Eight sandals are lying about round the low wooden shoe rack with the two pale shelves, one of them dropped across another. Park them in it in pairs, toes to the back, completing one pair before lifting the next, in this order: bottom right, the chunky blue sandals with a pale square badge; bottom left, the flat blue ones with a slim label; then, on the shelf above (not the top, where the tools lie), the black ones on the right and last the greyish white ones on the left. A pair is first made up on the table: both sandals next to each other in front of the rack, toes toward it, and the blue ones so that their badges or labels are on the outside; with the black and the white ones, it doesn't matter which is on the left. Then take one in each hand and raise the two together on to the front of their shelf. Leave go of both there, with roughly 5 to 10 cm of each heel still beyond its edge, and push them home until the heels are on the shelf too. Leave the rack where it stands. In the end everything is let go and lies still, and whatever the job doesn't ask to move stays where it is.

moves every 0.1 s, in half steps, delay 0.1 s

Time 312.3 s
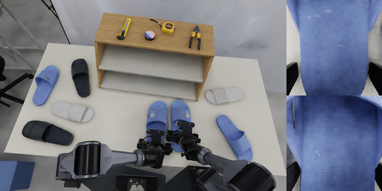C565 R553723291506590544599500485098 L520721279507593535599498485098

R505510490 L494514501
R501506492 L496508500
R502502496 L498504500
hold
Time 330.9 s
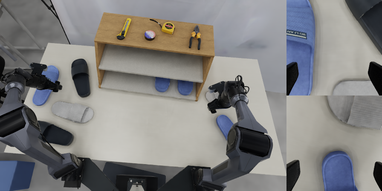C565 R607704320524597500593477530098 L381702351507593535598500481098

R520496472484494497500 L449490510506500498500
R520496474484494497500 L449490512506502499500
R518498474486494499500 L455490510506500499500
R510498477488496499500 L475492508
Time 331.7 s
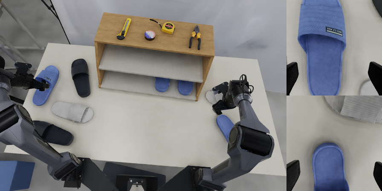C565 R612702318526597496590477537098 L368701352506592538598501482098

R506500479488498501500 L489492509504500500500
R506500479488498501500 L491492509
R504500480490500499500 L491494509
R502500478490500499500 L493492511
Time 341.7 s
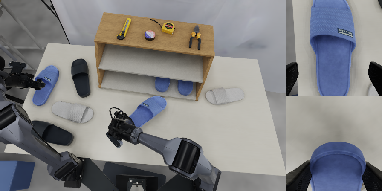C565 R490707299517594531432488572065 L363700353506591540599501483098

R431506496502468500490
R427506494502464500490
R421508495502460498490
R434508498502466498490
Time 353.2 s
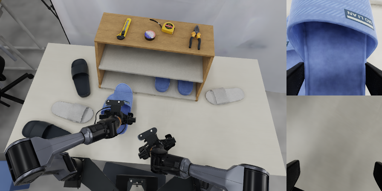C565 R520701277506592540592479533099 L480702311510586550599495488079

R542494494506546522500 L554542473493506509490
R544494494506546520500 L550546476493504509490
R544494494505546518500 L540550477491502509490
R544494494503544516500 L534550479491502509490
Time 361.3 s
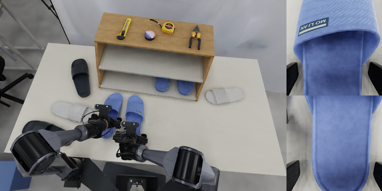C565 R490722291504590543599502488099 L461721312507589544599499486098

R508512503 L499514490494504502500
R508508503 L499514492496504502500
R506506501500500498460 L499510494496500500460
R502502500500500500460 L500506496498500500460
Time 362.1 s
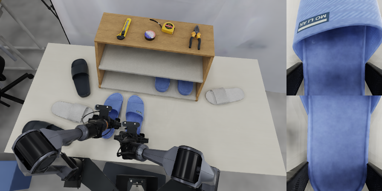C565 R492724291504590542599501488070 L460722311507590543599500485082

R500492500 L498494498
R500484500 L498486498
R494468501504502500490 L494466501504500500490
R488450503508504499490 L493448507508500499490
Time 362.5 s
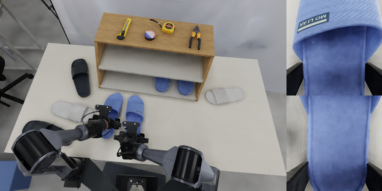C565 R492724291505590542599501488070 L461722310507591542599499485082

R484440505508506499490 L489442513510498499490
R476436506506506501490 L487444515508498499490
R480452504 L493458515506498498490
R486466499 L497468514
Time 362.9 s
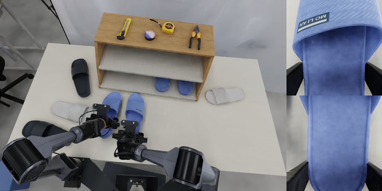C565 R491719292508589544599499484070 L459717310507590543599500485082

R490474497 L501476512
R490476499 L503478514506500498490
R490476499 L505478514506500498490
R490476499 L505478514508500497490
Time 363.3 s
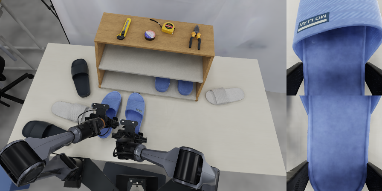C565 R490718292508589544599499483070 L458716310507590543599500484082

R490480499 L503484510
R494488501 L501490506
R498494500 L500494504
hold
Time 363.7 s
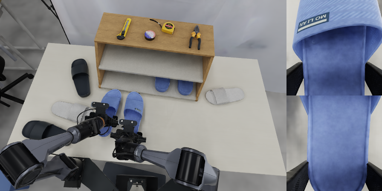C565 R489715292507589545599500484070 L459713312508589545599499485082

hold
hold
hold
R500500524 L502500524
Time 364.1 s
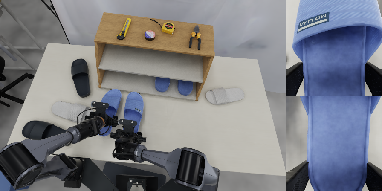C565 R489715292507589545599500484070 L459713312508589545599499484082

R502500548 L504498548
R506500574 L504500572
R509506586502500500490 L507506580
R507512580 L510508573496502500490
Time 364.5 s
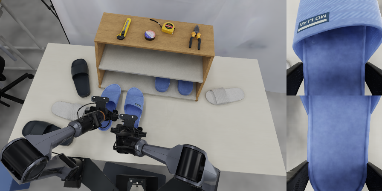C565 R490713299507589546599501484070 L458712320506588546599501486082

R505512580 L512506575
R505510586 L513506579
R505510586 L511508577
R505510588 L511508577
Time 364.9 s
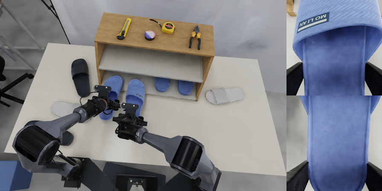C565 R491713313507588546599500484070 L460711334506589546599500486082

R505510588 L511510577
R505510584 L510510573
R507514584496498502490 L510514575494500501490
R509520586494498502490 L511520577492500501490
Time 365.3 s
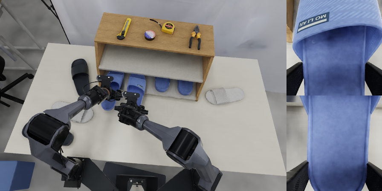C565 R492713326507589546599500484070 L462712347506589546599500485082

R508520566 L509522559492500501490
R509522557 L508522549
R509522555 L508524547
R506524546 L507526538
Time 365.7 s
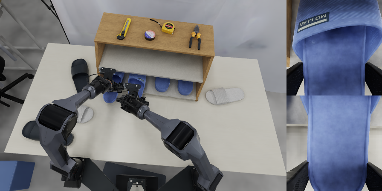C565 R493715337506590544599501485070 L463714358505590543599501485082

R507526534 L506526526
R503522518 L503522512
R501516510 L502516506
R499510508 L504510504
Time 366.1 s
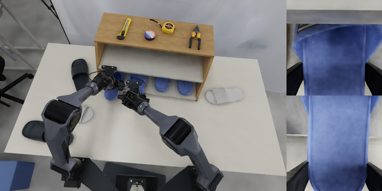C565 R495718341507590543599500484070 L463717362505591542599501485082

R499506508 L504508502
R499506508500500502517 L504508502500500498517
R499508508500500502517 L504506502500502498517
R499506508500500502515 L502504502500502498515
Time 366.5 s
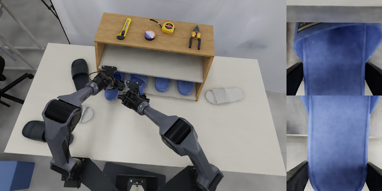C565 R494718341507590543599500484078 L463717362505591542599501486090

R500510502 L502504500
R502512498 L500506498
R502510498 L498506498
R502506498 L498504498
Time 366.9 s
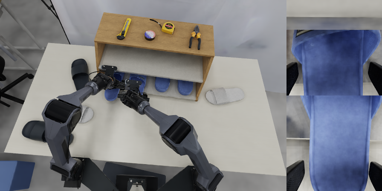C565 R494718342506590544599501485086 L464717362507590542599500485098

R501504484500494500500 L496502478
R500500472504490500500 L494502458
R498498454508482499500 L490502433
R495492444514478501500 L491494420
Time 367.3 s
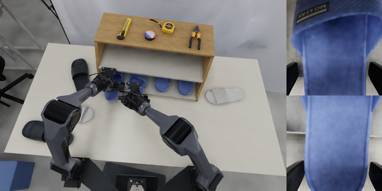C565 R495720339505590544599500489086 L462718357506591541599500486098

R492488456512482501500 L497494436
R490490457514480501500 L497494436
R492490456514480501500 L496494434502500500500
R496492456512482501500 L494496434
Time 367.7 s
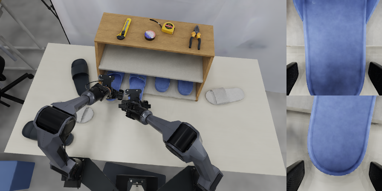C565 R495720331500587550600500500086 L461719346506591541599500486098

R495492460510484503500 L495496442
R495492466510486503500 L498496452
R496492470508488501500 L499496460
R494492474508490501500 L499496466
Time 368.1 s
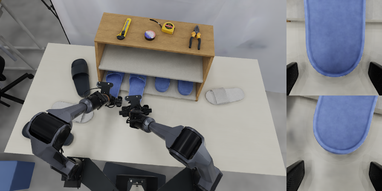C565 R494720326496585553600500508086 L460719338505591540599500486098

R496492480506494501500 L500496474
R497492484504494502460 L500496478502500500460
R499494484504494502460 L498496480502500500460
R497494484504494502460 L498496478502502500460
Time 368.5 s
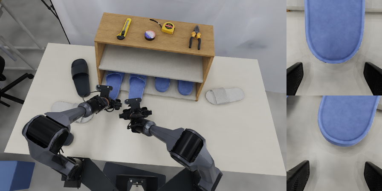C565 R494721324493583555599500511063 L460719334505591541599500487075

R497494482504494502479 L498498478502502500467
R497494482504494500492 L500498478500502500480
R499492486 L501496484500502500493
R499492492 L501494488
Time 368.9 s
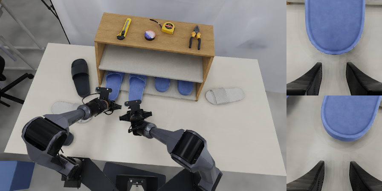C565 R494721322492583556599500514033 L459720332506591541599500486033

R499492494 L499496492
R499492494 L499496492
R499492494 L499496492
R500494496 L501496494
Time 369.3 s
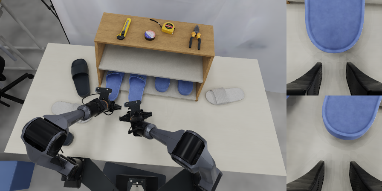C565 R494721321491582556599500515033 L459719331506591541599500486032

R500496498 L501496494
hold
hold
hold
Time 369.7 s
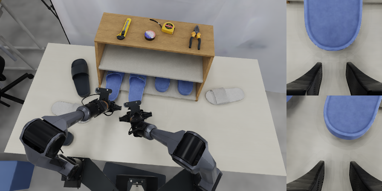C565 R494720321491582556599500515033 L459719331506591541599500486032

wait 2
R504500522 L503500518
R508498544502500500500 L507500536
R512498567 L509500555
R513500581 L505504562500498502500
R513504583 L503506564
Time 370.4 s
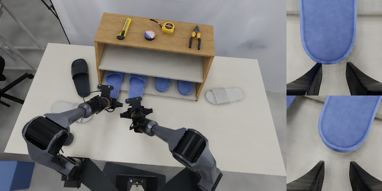C565 R495719327491581558599500515033 L462718336507590542599499485032

R513506583 L506504568
R513506581 L506502570
R512504577 L505502564
R509504561 L504502548
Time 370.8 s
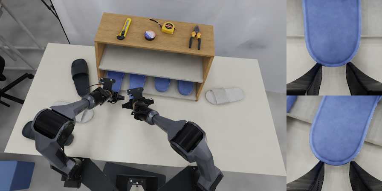C565 R497719341491582557599500516033 L463718347506591542599500485032

R510506551 L504502542
R510506547 L501504538
R512506543 L501504536
R511504539500504500500 L499504532
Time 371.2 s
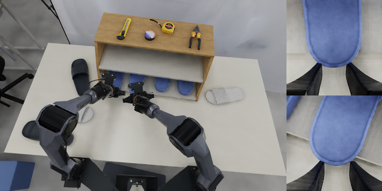C565 R497719346490582557599500516033 L464718351506591542599500485032

R511504533 L498504528
R511504531 L498504526
R512504529 L498504524
R513504531 L498504524
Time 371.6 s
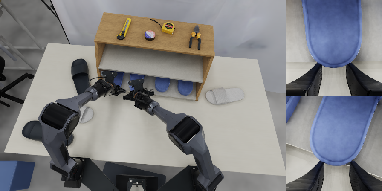C565 R497719350490581557599501516033 L464718354506591542599500485032

R513506531 L498504524
R512506523 L498504520
R511506517 L497502514
R511506513 L497504510
